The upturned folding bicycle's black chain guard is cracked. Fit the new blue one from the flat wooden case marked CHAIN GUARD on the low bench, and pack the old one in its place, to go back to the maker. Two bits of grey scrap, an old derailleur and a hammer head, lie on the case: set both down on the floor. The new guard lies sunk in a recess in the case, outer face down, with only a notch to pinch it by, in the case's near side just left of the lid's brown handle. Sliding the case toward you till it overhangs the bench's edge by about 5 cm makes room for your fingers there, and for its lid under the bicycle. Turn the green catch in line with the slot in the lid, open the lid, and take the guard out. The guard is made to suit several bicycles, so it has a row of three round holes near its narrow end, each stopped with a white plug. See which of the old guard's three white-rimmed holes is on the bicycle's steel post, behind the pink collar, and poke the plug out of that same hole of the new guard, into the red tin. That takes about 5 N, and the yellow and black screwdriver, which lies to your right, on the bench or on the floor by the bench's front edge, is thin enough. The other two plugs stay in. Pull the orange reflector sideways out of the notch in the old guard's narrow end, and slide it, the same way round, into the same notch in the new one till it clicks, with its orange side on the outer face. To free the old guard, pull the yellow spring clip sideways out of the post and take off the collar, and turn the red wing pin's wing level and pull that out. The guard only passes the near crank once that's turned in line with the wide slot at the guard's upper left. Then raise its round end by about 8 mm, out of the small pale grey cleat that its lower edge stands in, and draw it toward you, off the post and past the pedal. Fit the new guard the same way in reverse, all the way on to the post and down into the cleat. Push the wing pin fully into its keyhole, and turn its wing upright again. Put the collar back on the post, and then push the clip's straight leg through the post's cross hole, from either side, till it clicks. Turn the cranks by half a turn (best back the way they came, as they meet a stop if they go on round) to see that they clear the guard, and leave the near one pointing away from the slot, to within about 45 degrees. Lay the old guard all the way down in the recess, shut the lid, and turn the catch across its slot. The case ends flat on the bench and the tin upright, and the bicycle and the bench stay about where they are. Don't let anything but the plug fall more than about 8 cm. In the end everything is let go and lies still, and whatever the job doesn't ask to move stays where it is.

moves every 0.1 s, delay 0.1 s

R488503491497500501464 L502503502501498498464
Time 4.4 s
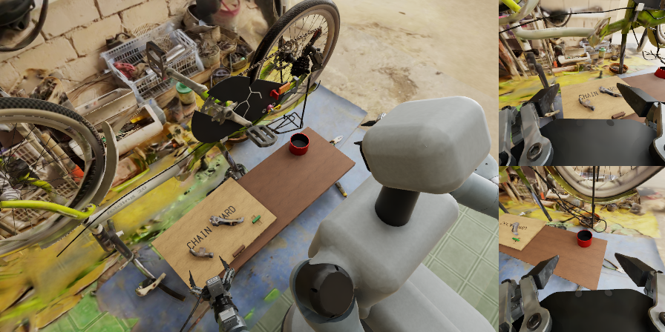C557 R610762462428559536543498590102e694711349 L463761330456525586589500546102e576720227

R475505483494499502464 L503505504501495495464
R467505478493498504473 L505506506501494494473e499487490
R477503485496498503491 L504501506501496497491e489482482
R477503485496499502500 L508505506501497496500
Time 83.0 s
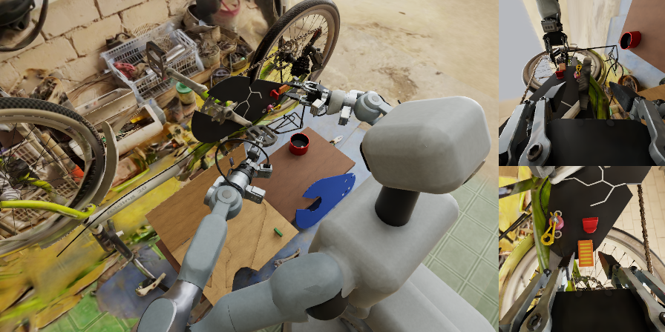C557 R532707472405499532501400500047e677725397 L513722424536521591483597484079e457698270

L502501508e501509508
L501500507e501508506
L501500506
L501501506
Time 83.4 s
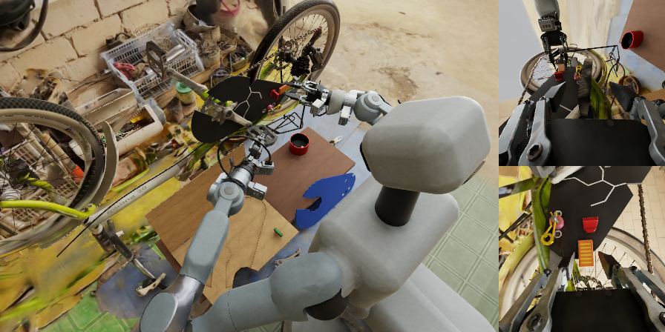C557 R532707472405499533501400500047e677725397 L514722428536521591483597484079e457700273

L501501506
L501501505
R500500500500500501460 L500500503500499500460
R500500500500500501460 L500500501500499500460
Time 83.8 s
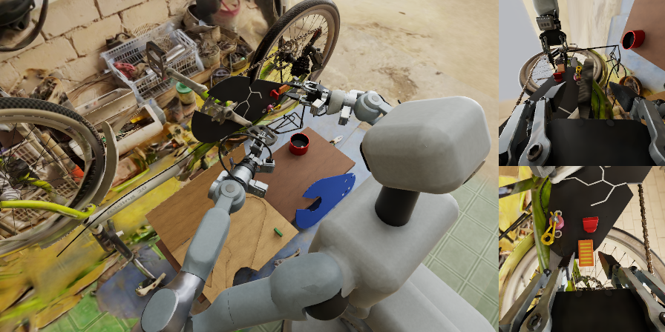C557 R532707472405499533501400500042e677725397 L514723430536521591483597484075e457701275

R500501500500500500463 L501500500500500500460
R500500499500500500473 L501500500500501500460
R500500499500500500473 L501500500500501500461
R500500499500500500473 L499500500500500501474
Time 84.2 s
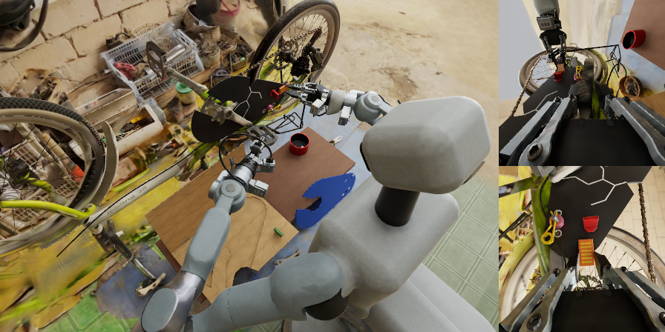C557 R532707473406499533501400500027e676725397 L515723430536521591483597484021e457702276

L500500500500500500485
L500500500500500500485
L500500500500500500485
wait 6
R505500505 L508490507500500501490
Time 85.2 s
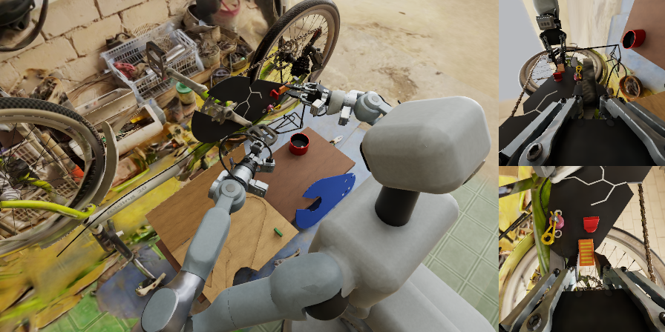C557 R532707472406499533501400500027e677725397 L515723430536521591483597484016e457702276

R510500509 L516480514499499502490
R509500510 L514482512
R510500510 L513479510499500502490
R512500511 L514474512498500503490
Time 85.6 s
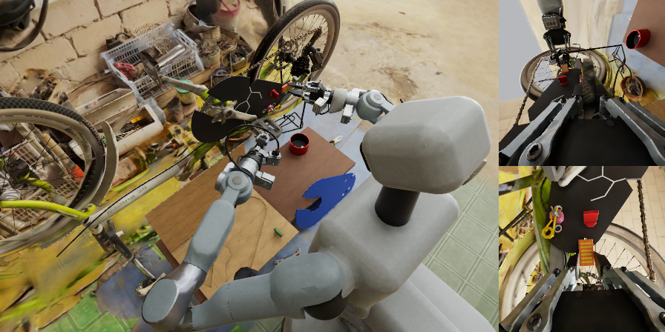C557 R535707475405499533501400500027e677725397 L519717434535524591481597482016e456702282

R510501510 L513475511
R515500506 L511473509500500502490e499500519
R521500503 L511469509499499503490e499498523
R517500502 L510470508
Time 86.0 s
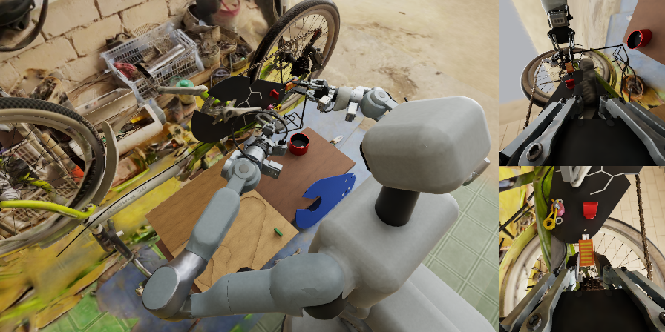C557 R540707477405499533501400500028e679724395 L523709437533528590478595478016e455700290

R517512497495502498490 L507470505501500502490
R520521490491502496490 L505468504499499503490
R517520489492502496490 L506465505500500503490
R511523491490503495490 L503464502501500503490
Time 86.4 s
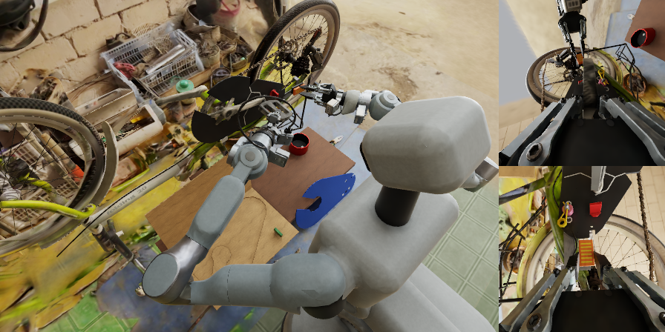C557 R547713475406505534497400508028e683722388 L526700440531532590475594476016e454697298

R507531490487504494490 L501464501499499504490
R504527491490503494490 L500466500500499503490
R504527491489503494490 L497466498500499504490e499489510
R505531490487503494490 L495467496499499504490e499488511
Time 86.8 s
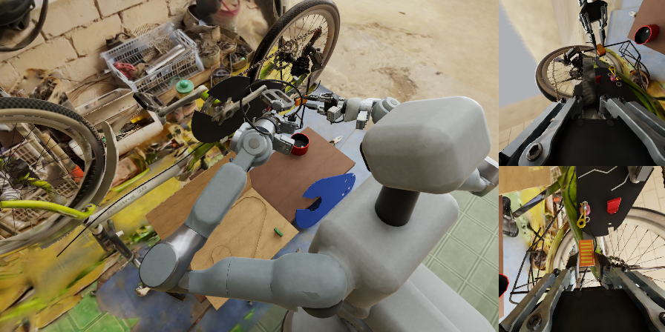C557 R550724471409519537490403524028e686721384 L526688440529535589471592473016e453690303

R504527491489502495490 L495469496499499503490
R503528491489503494490 L493471494499499504490
R504532490487503493490 L490470492498499505490
R502527490489502494490 L491473492499499504490
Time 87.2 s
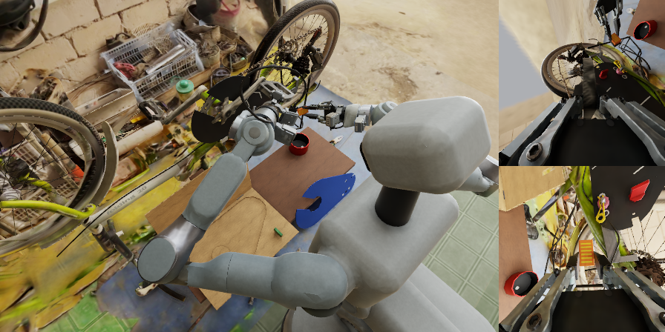C557 R552736468413532537484410541028e687719383 L524677438526539589467590471016e453685306

R503528493489503494490 L489475491499498504490
R503532491487503493490 L486473489498498504490
R502527492489502494490 L487476489498499504490
R502527494490503495490 L485478488498499504490e499490497
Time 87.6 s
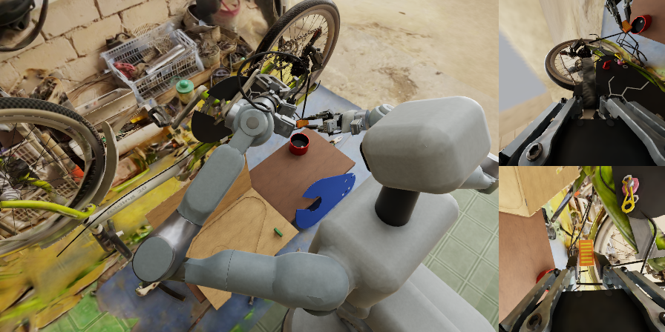C557 R554748464418546533478420556028e688717385 L520668435522543588463587467016e452677306

R503533495487504494490 L482477485498498505490e499490495
R502529495489502494490 L484480487499498504490
R501527497490502494490 L483483486499499504490
R501533496487504493490 L479483483498499505490
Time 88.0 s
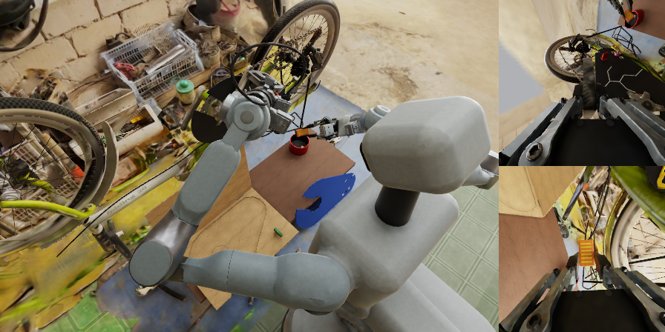C557 R555759462423558528475432569028e687717389 L514661430518546587459584464016e452673304

R501529497489503494490 L481485485498498504490
R500528498489503494490 L480488484498498504490
R500533499487504493490 L477489482498498505490
R500528499489503495490 L479490483498498505490
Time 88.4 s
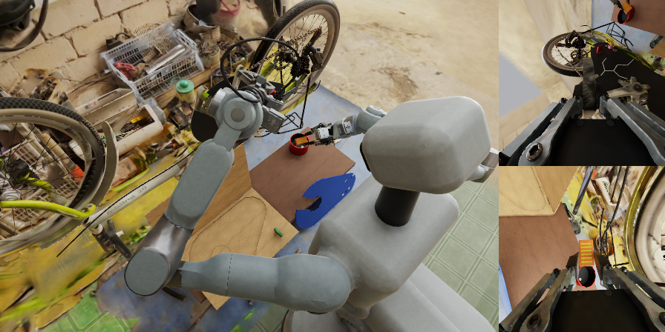C557 R555772459431569521473448581028e684717395 L507656423514550585455580460016e451669299

R499528501489503495490 L479494483498498505490e500486477
R499533501487503493490 L476495481498498505490e500486472
R499529501490503494490 L479496483498498505490
R498529502490503494490 L479499483498498505490
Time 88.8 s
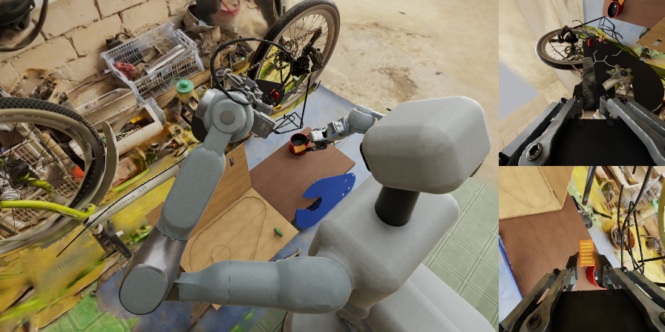C557 R555784459438577511473465590028e678720402 L498654416509554584451575457016e451665291

R498534500487504493490 L476502481498498506490
R498528502489504495490 L478502483498498505490e502494475
R498528502489503495490 L479505483498499505490e503494473
R499533502487504493490 L476508481498498506490
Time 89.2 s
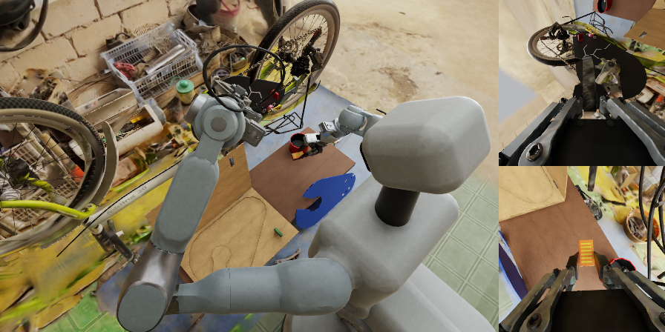C557 R554796458444583501474482595028e670725406 L491655409504557582446571454016e452664283

R499530503489504494490 L479508484498498505490
R498530503493502497490 L482510486498498505490
R500534503496502497490 L482511487498498505490
R501539500496502497490 L481514485498498505490e505498476
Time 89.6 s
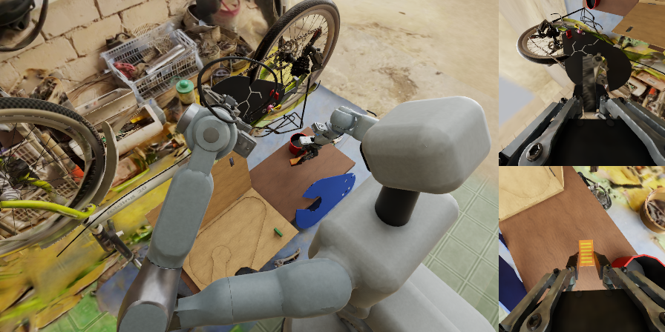C557 R554808458450586491477496597028e662730409 L483658403499559581443566451016e453664275

R500526501497501498490 L487510490498499503490e505495480
R501512502 L493506495
R500501503 L498501500
L498501500500500501540
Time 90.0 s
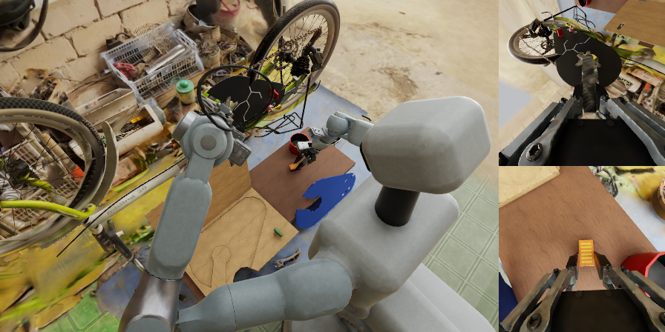C557 R554817458452587489478500598028e658733409 L480661400496561579441563449016e454663269

L498501500500500501540
L499500500500500500534
L500500500500500500515
hold
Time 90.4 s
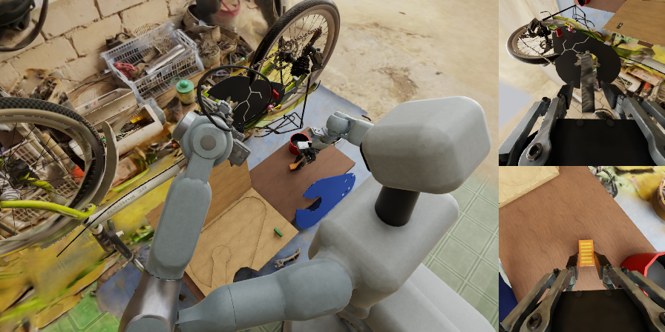C557 R554817458452587489478500598028e658733409 L479661400496561579441562449053e454663269

hold
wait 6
L501490488
L501482477
L500476475
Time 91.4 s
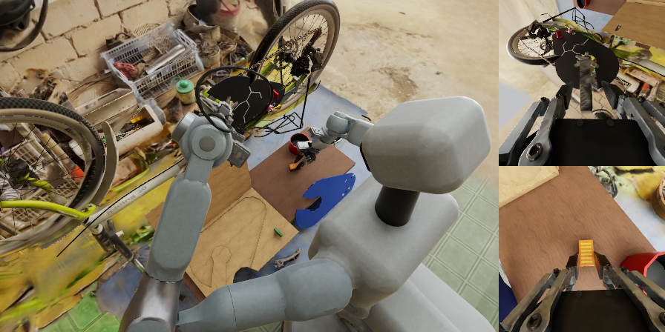C557 R554817458452587489478500598028e658733409 L479660397496562579441562448054e454663268

L500485484
L500488487
L500489487e506492486
L500487488e507491485
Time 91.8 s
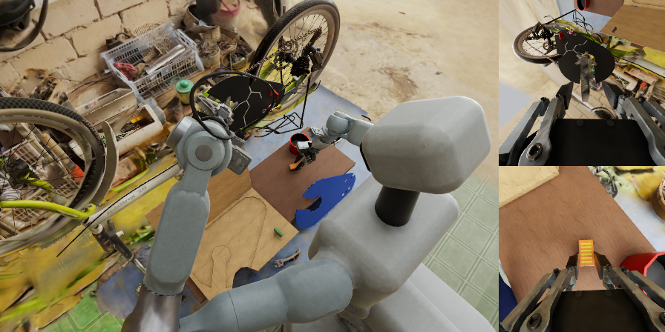C557 R554817458452587489478500598028e658733409 L480654390496561579441562449054e456662263

L499490490
L499493492
L499494493
L500494494
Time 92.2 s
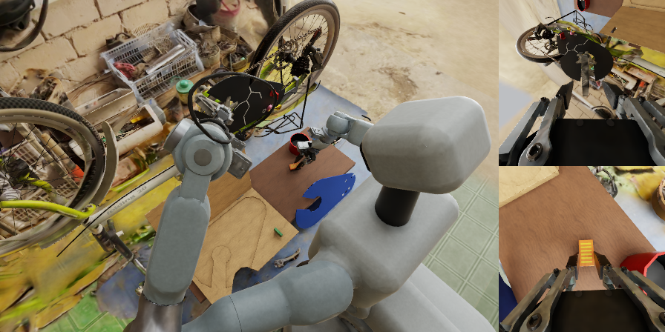C557 R554817458452587489478500598028e658733409 L480651386496561579441562449054e458659259

L500494495e505494491
L499494495e506493490
L498495495
L500496496
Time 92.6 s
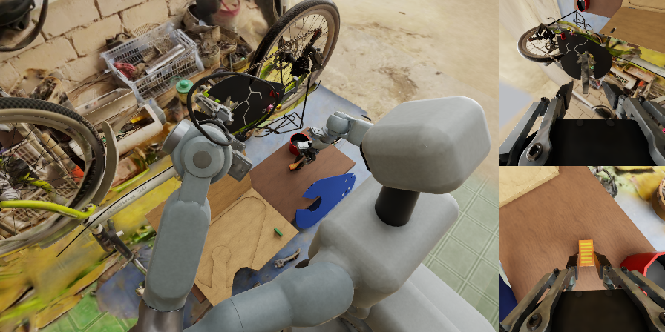C557 R554817458452587489478500598028e658733409 L480649384496561579440562449054e459658257

L500498498
L499498499
hold
hold
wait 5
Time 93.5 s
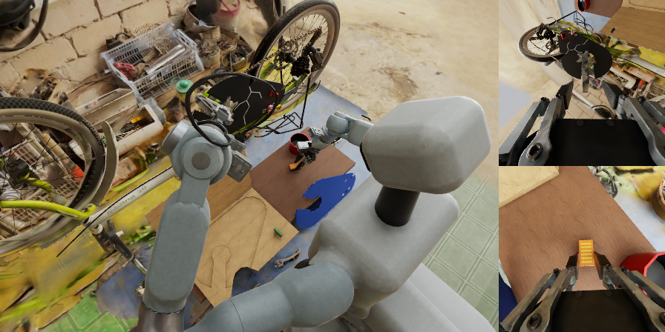C557 R554817458452587489478500598028e658733409 L480648383496561579441562449054e459657257

R500500500500500500515 L508493502498497492472
R500500500500500500515 L515486504495494485472
R502485501501500501513 L513484508496494486480
R504470501503499502505 L508488509497494488494
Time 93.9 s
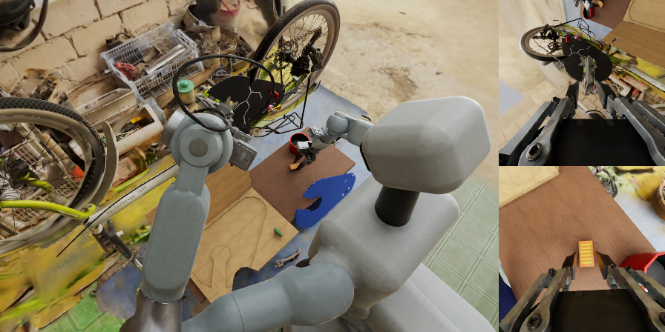C557 R554816458452587489478500598039e659733409 L484645384500565576452567443030e458653261

R504462502504499503500 L508492508496495488500e504480507
R502475500 L506494506498497493500e506482499
R502476500507499504500 L502494510498495492500
R502469500512498507500 L506496515495493486500
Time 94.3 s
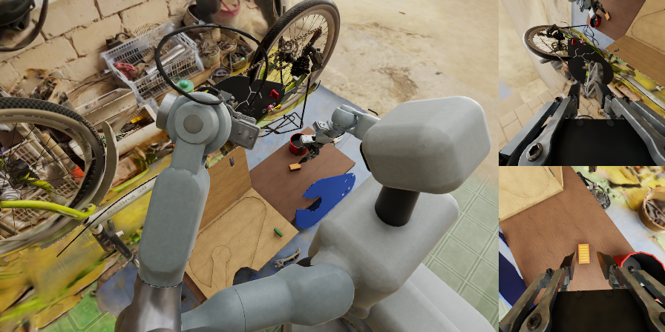C557 R555804459449586493477494597041e665729409 L487642387505567574466570438027e459647264

R501474498510497506500 L504498513496495489500
R501474498511497506500 L502498515497495489500e504484508
R501468500514497509500 L504499521495492485500e505481512
R502462500516496510500 L502501526494490484500
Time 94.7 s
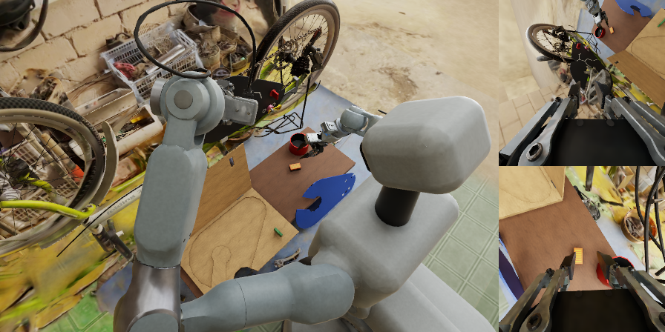C557 R555793460440580505475475594041e673725403 L489641393512570570485571431027e459641270

R503463499516497509500 L503501527494491483500
R502463499517497509500 L502503527494491482500
R500463498517496510500 L501503528494491482500e503487520
R499464498516496510500 L500504528494491483500e503488520
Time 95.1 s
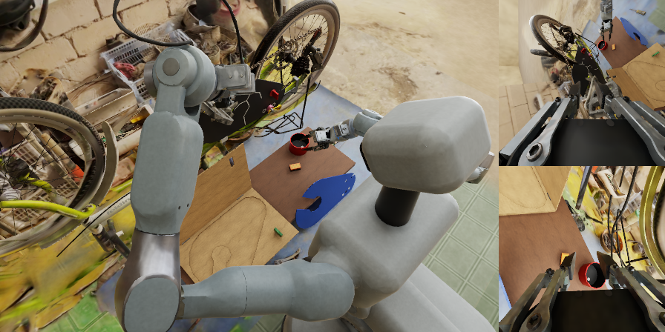C557 R555778460429568520476450583041e683720394 L491642403521572566511565425027e460636279

R498465499516497510500 L498504528494491484500
R496465500516497510500 L499505528494491483500
R495465500516497510500 L497508527493491482500
R493465501516497510500 L495509527492492482500
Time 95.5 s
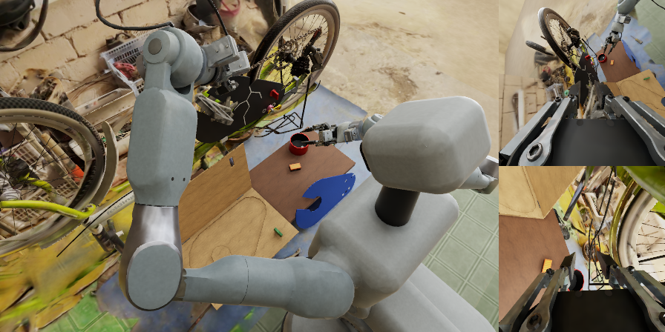C557 R554763461419551530480429567041e687719384 L492643413531572563535553422027e461633288

R491466500516497510500 L493510526492492483500e503495523
R489466500516497510500 L492513525491493483500e504494523
R487466500516497510500 L488515524490492484500
R485467501516497510500 L485518523490493483500
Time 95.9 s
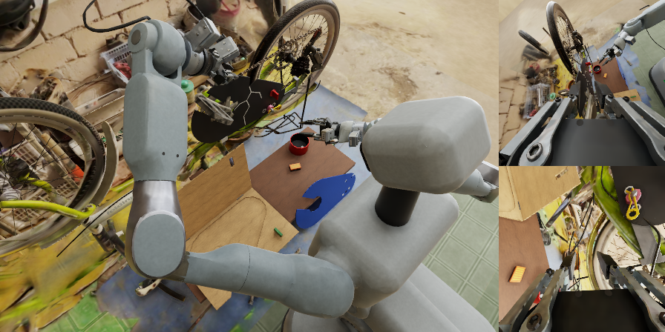C557 R550749461412530536489412547041e687722379 L491647423543570558553532422027e461632298

R482467501516496510500 L485519522490494483500
R483471502514497509500 L484519521490494485500e504502528
R486476502511498508500 L487516518492495487500e506499525
R489480501509498506500 L487513514493496490500
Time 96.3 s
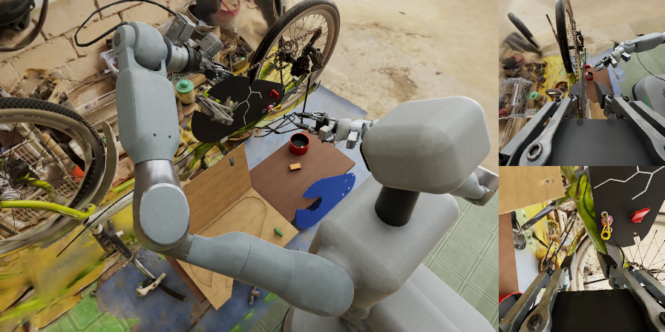C557 R543736462407511536499403526041e684726378 L487653431554566552564508423027e462634308

R494489501505499504500 L491509508496498495500
R495490501505499503500 L497504505
R495490501505499503500 Le505491499
R495489501505499504500 Le506488499
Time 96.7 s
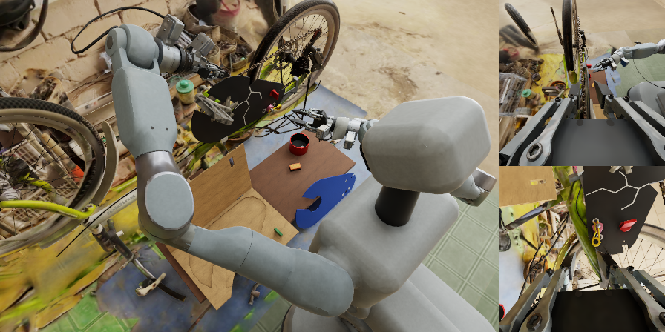C557 R540731462406502535504401517041e681729379 L484656434558564550566500425027e463634313

R495492501504500503500 L498503500
R496494501503500502500 L498502500
R497493501503500502500
R497494501503499502500
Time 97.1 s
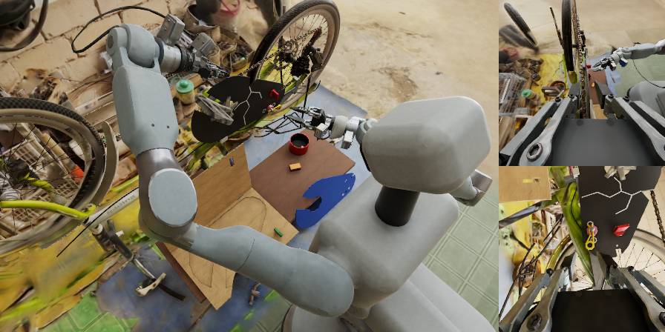C557 R538728462406497534507401511041e680731380 L484656434557565550566500425027e464632312

R497494501502499502500 Le506488498
R498495501502500502500 Le507487498
R498496500 L498501500
hold
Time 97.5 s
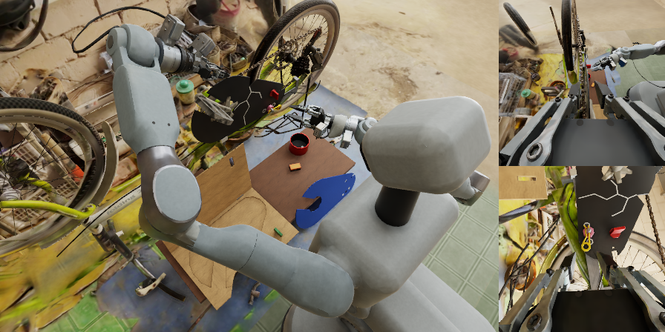C557 R537726462406494533509401508041e679731381 L484656434557565550566500425027e466629312

hold
hold
hold
hold
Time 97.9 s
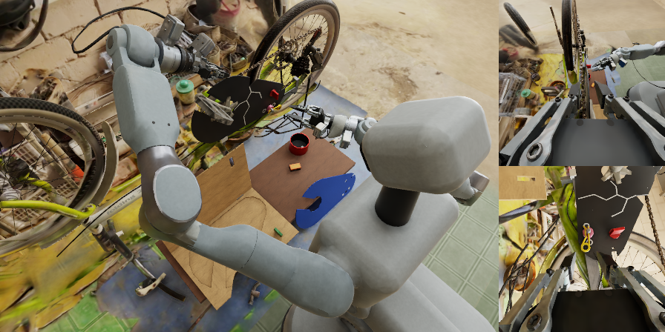C557 R537726462406494533509401508041e678732381 L484656434558565550566500425027e466629312

hold
hold
hold
R493499502
R487499504
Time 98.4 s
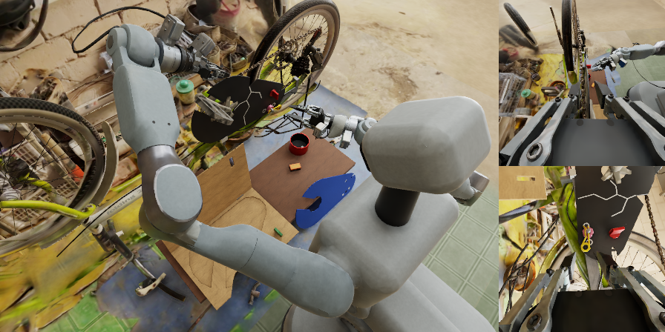C557 R536726463406493533510401508041e678732381 L484656434557565550566500425027e466629312

R486499504
R490500503
R492500502
R493501502
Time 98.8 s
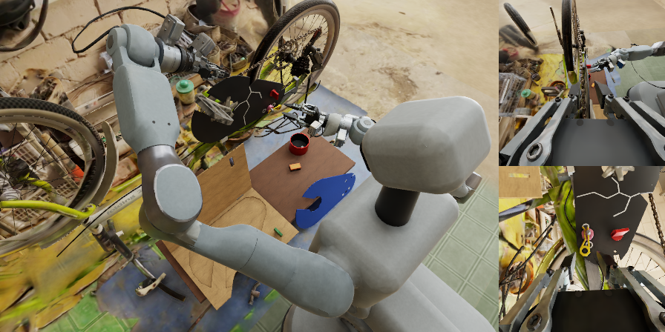C557 R532725464406493533510401508041e675734384 L484656434557565550566500425027e466629312

R494501502
R494501503
R494501503
R494500502
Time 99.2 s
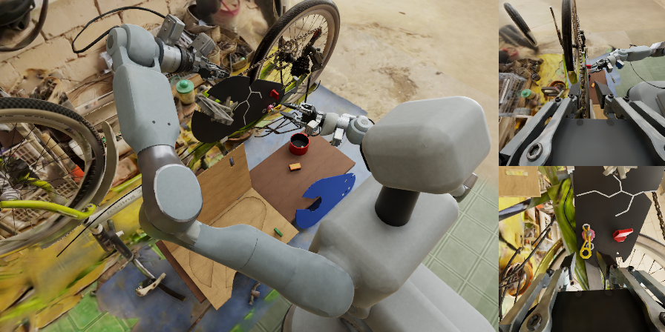C557 R529725465406493533510401508041e673735386 L484656434557565550566500425027e466629312

R496501501
R498501501500500499460
R500502501500500499460
R500501500500500499469
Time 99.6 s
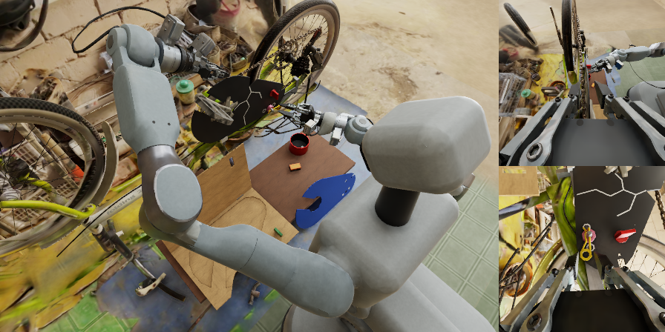C557 R528725465406494533510401508026e672736387 L484656434557565550566500425027e466629312

R500500500500500499479
R500500500500500500479
R500501500500500500479
hold
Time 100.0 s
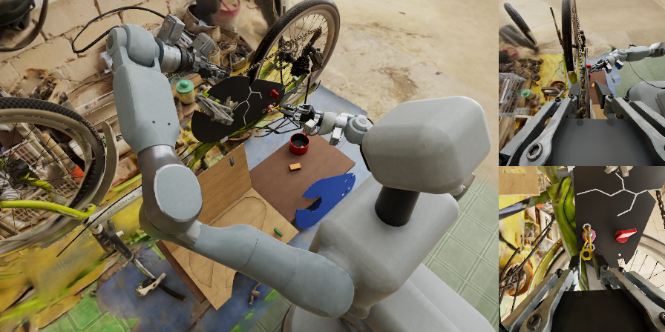C557 R528725465406494533509401508022e672736387 L484656434557565550566500425027e466629312

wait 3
R506500505
R511500509
R514500513
R515500513
R523503503498501499490
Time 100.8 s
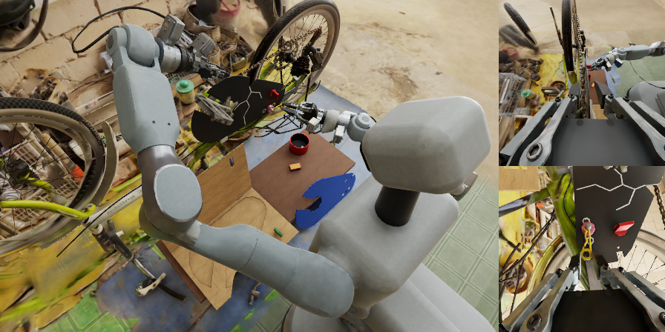C557 R532725468406494533509401508022e674734387 L484656434557565550566500425027e466629312

R531506493497501498490
R522505491
R512514490493502496490
R509525486487503493490
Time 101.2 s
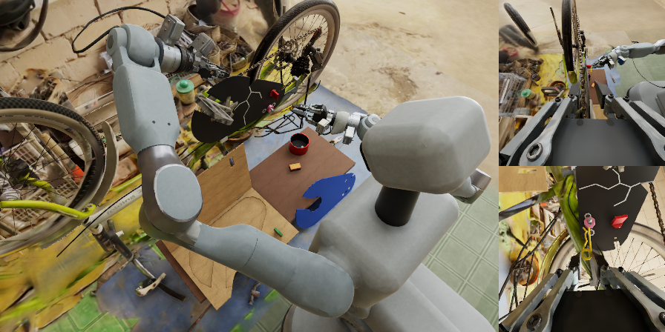C557 R541728467406498535506401513022e680730382 L484656434557565550566500425027e466629312

R506518487491502494490
R505518488491502494490
R506525487487503493490
R504518489491502495490
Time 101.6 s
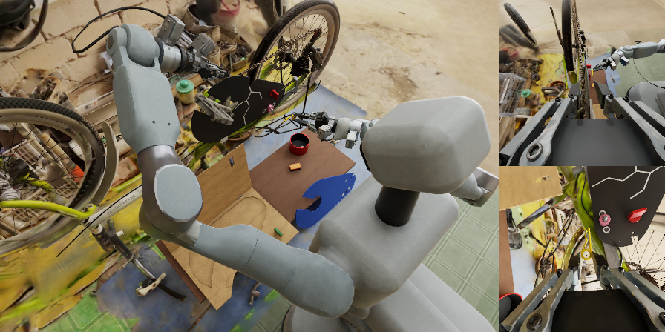C557 R544738462408513538498404529022e683727378 L484656434557565550566500425027e466629312

R504518490491502495490
R505526488486503493490
R503519490491502495490
R502518489491502494490
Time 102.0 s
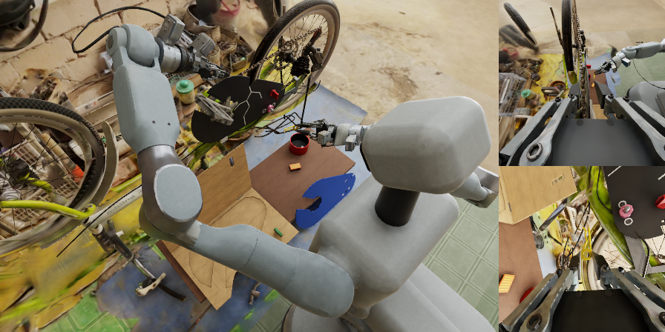C557 R546748458411527538491411544022e685725376 L484656434557565550566500425027e466629312

R504528488486503492490
R502518490491501495490
R502519491491502495490
R503528490487503492490
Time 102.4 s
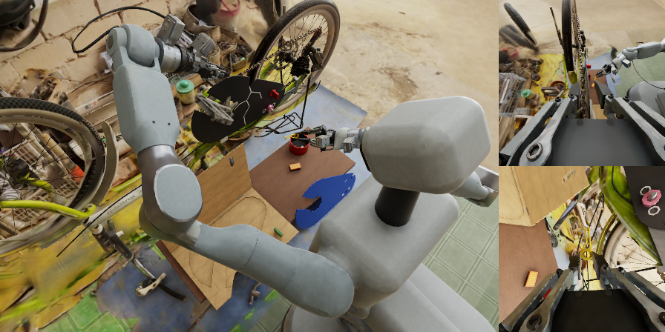C557 R547757455416540536486419557022e685725377 L484656434557565550566500425027e466629312

R500519491491501495490
R499518493491502495490
R502529492487503492490
R500520494491502495490
